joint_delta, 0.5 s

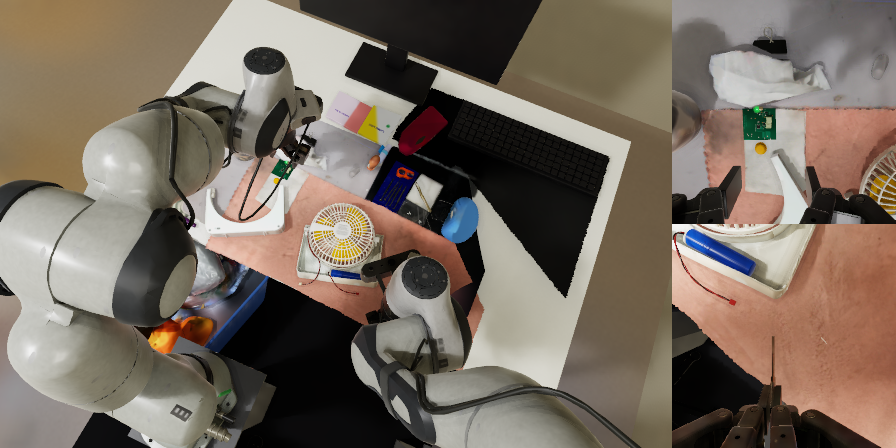R joints 15 -4 27 -157 6 152 -5, 295 -40 86, -2 0 -100, 66 -76 -1, 4. L joints -3 10 5 -129 -1 139 7, 540 328 130, 0 0 -100, -8 -100 0, 57. Camera 115 20 1102, 31 13 -94, 38 -92 0

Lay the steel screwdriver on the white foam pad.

R502477501484504504499496
